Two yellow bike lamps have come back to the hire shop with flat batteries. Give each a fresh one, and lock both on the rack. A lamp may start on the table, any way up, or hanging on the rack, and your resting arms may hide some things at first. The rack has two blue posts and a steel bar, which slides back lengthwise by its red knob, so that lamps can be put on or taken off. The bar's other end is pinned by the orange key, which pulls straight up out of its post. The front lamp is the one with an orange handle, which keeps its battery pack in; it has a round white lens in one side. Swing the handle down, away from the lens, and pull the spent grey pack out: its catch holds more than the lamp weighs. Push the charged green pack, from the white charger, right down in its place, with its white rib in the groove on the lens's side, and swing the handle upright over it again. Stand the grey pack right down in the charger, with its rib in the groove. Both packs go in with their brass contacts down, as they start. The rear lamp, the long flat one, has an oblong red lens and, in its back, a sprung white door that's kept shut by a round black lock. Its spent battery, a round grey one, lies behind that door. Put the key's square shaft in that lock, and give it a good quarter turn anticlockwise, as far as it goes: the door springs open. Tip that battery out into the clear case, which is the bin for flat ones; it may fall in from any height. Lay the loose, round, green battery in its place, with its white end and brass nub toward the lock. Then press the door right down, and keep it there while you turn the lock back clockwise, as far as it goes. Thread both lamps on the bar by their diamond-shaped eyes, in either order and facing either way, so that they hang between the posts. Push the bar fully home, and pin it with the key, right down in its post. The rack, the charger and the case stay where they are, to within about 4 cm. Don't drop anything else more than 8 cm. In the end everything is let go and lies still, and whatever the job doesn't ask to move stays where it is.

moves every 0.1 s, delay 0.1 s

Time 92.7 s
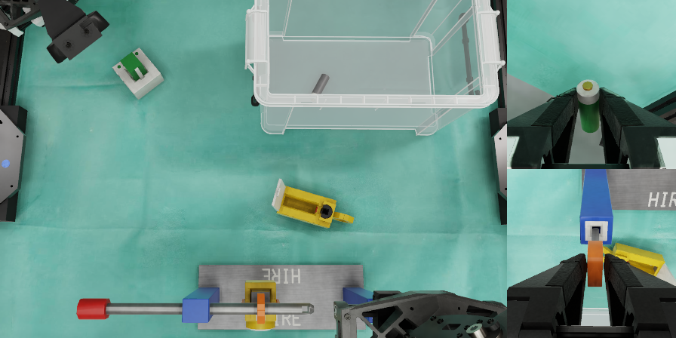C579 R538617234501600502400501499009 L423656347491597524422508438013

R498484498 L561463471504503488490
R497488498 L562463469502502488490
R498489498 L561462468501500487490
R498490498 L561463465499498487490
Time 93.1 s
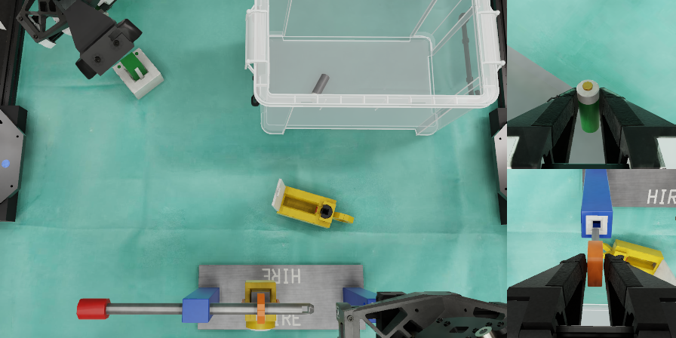C579 R538614234500600502400500499009 L446642336507596528424523439013

R498492499 L560463463498498488490
R499495500 L560465462496497488490
R499497500 L560468460495496489490
L560470458493494490490
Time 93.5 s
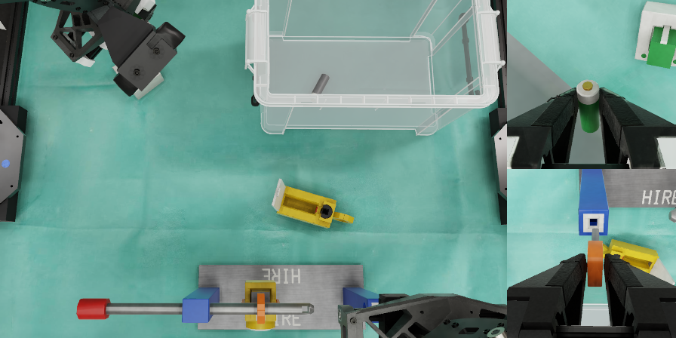C579 R537612233499600501400499499009 L464631325518595526430531435013

L560472456492493491490
L560474455491492492490
L559477453491492493490
L560481450490491494490
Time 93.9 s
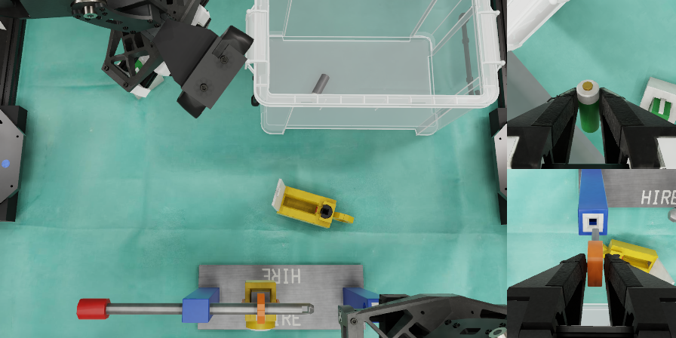C579 R537612233499600501400499499009 L483621311525595519441531425013

L560484448489490495490
L558492446488489497490
L556498444487488499490
L552511444488488501490
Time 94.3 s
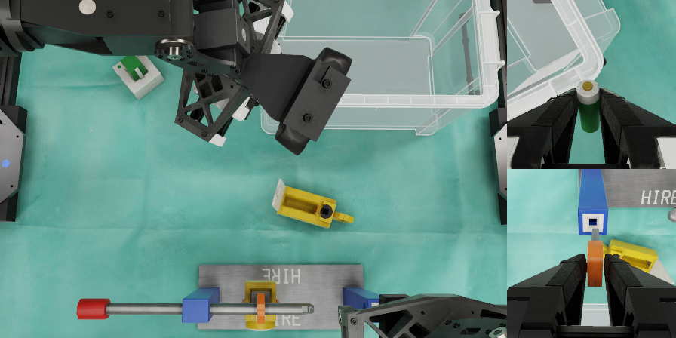C579 R537612233499600501400499499009 L506618293527596508456520412013

L548520444489488503490
L539535448491490506490
L531545452493491509490
L520554460495494510490
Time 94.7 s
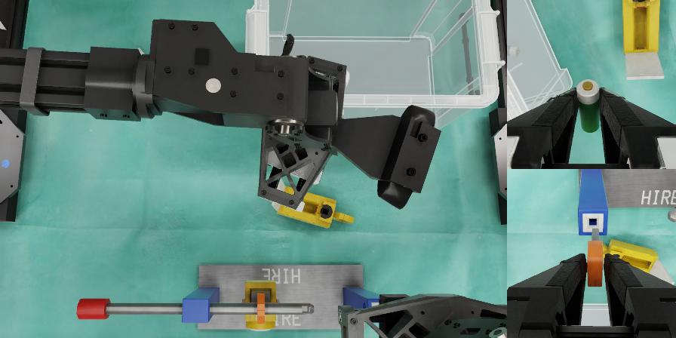C579 R537612233499600501400499499009 L520630276518598500469505405013

L512557466497495511490
L505551473498497510490
L501546478499498509490
L500533486500500504490
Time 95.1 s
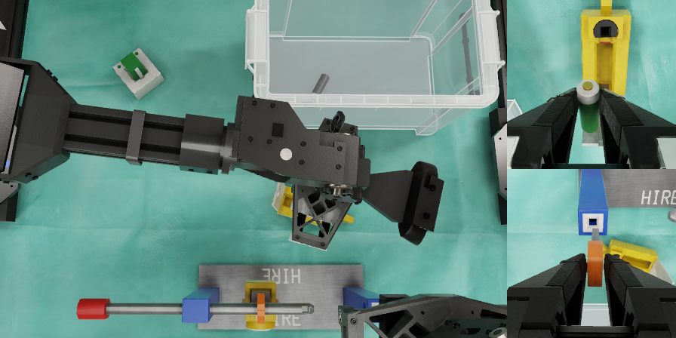C579 R537612233499600501400499499009 L521651268503600498474498403013

L499522490500501501490
L500509493
L499503493
L500498493
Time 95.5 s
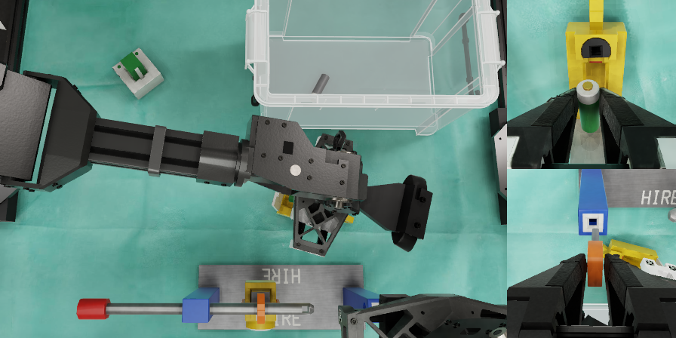C579 R537612233499600501400499499009 L521657267501600498474498403013

L500498494
L500498494
L500498493
L500497494
L500498495
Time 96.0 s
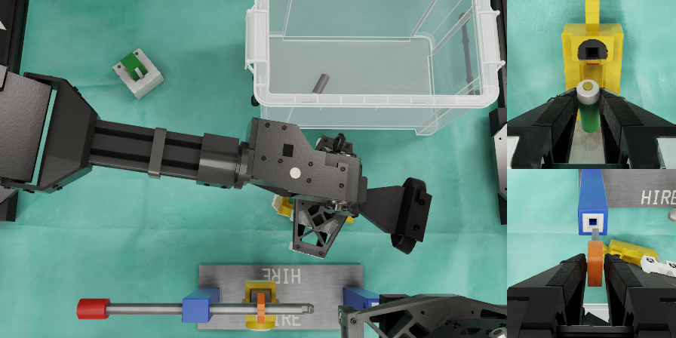C579 R537612233499600501400499499009 L521657266501600498474498403013

L500497499
L501497501
L500497501
L501496501
L501497500
L501497501
L501497500
L501497500
L501497501
L501497501
L500498501
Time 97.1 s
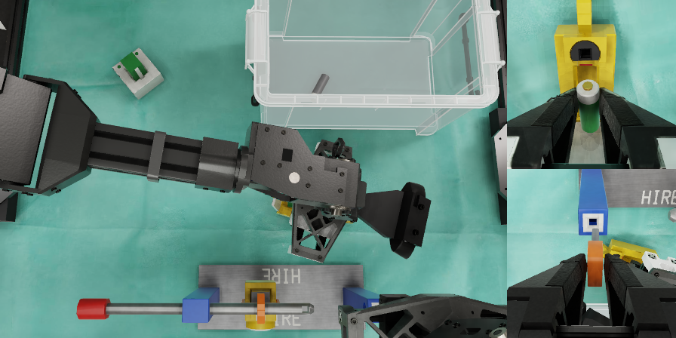C579 R537612233499600501400499499009 L521657265501600497474498404013

L501498501
hold
hold
L499501502501501501490
L499502502502502501490
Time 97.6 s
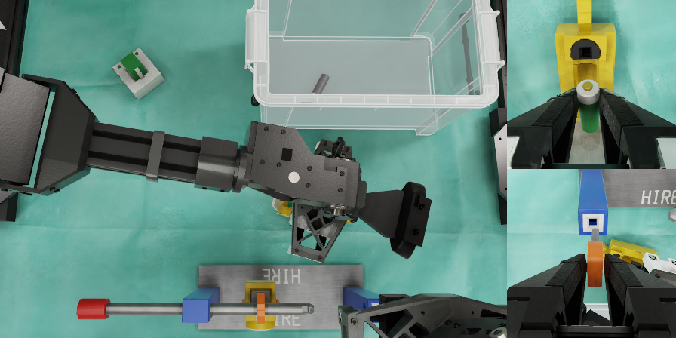C579 R537612233499600501400499499009 L521657265501600498474498404013

L499505501
L500510501
L500510499
L499509499
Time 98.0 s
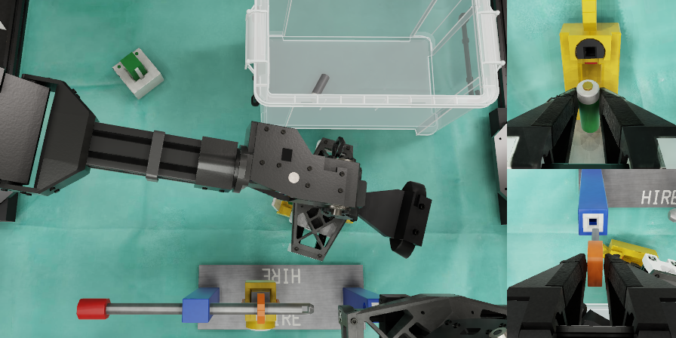C579 R537612233499600501400499499009 L521657266502600499473500404013

L497509499
L497509499
L497509499
L497508499
